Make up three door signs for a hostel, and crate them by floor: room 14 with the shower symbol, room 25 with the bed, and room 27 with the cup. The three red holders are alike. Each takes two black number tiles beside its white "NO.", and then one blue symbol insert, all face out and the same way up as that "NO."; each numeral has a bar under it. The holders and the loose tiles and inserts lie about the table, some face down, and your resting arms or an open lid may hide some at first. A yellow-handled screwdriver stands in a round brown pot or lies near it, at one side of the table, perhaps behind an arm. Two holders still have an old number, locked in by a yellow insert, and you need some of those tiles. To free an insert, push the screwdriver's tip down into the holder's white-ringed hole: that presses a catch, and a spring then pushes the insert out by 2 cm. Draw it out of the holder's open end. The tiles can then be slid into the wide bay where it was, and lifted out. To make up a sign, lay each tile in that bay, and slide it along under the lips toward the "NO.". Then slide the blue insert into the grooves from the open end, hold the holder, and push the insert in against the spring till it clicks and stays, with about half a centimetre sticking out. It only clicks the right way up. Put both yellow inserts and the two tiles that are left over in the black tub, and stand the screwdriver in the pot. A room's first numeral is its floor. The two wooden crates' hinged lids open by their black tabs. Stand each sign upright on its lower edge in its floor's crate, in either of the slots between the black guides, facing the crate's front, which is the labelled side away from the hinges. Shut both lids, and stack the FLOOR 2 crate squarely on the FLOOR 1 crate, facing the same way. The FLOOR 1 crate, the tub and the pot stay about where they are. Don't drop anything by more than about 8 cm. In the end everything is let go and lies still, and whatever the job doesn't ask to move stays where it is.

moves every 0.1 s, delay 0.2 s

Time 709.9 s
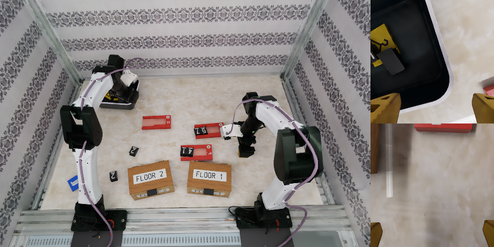C556 R552703355475596491491507599088 L430696415505594534589511455062

R525461502505499507500 L536481456495520502500
R519464503505500507500 L535481457496520502500
R513469502505500507500 L535482455495520503500
R508474501504500507500 L533483456495520503500
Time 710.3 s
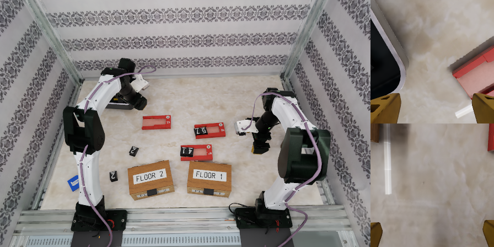C556 R564697357474596494493504600088 L441696405507596527579511439062

R501477500503500506500 L532483456495520503500
R496478500503500506500 L530484454495520503500
R493480500503499506500 L528484455495519503500
R493480500503499506500 L528484454495519504500
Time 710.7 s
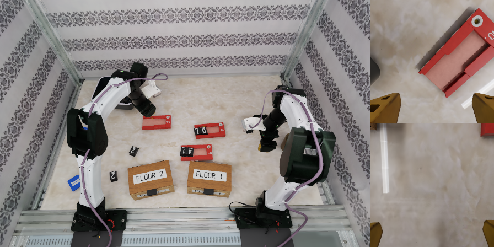C556 R568695357474596495494503600088 L453695396508597521566511425062

R493481500503499506500 L529485454495519504500
R493480500503500506500 L527485454495519504500
R493483500502500506500 L526486453494519504500
R492487499502500506500 L524485454494519504500
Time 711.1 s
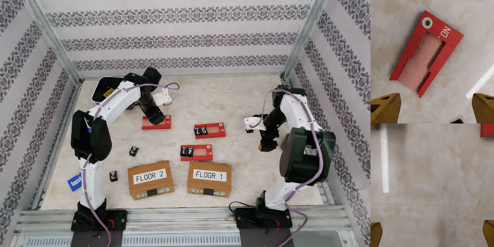C556 R568694357474596496493503600088 L465695386509599515550509414062

R493491499502500505500 L522485455495518505500
R495493499502500504500 L523485455495519505500
R497495500 L524485456495519505500
R499497501 L523484459495518504500
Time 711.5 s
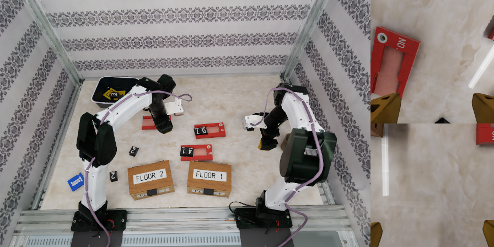C556 R566691357469595496493502600088 L475696375506599508534506406062

L526486463496519503500
L528490465497520503500
L528495466496520504500
L522508472496518505500
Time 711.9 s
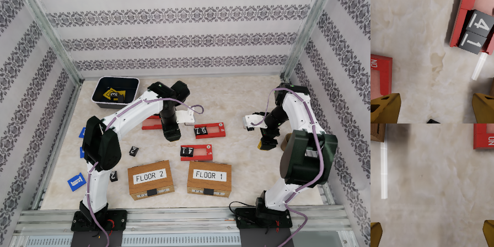C556 R566690357468595497493501600088 L485693365506600506516505401062

L514516479496514505500
L506518485496511504500
L504518488497510503500
L503516489497509503500
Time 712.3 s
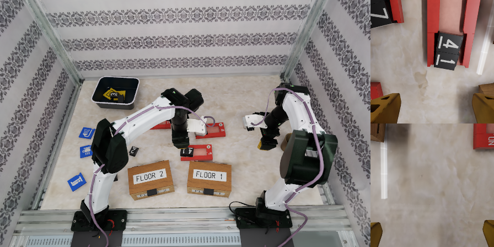C556 R566690357468595497493501600088 L493696359504600503502503400062

L501516489497507503500
L499514490497505503500
L496513491497503503500
L496512491497502503500
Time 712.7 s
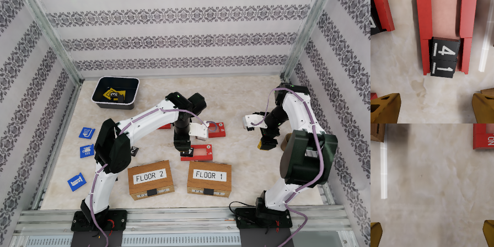C556 R566690357468595497493501600088 L494700358503600502497502400062

L496513491497502503500
L495513490497502503500
L495511491497502503500
L496507491498502502500
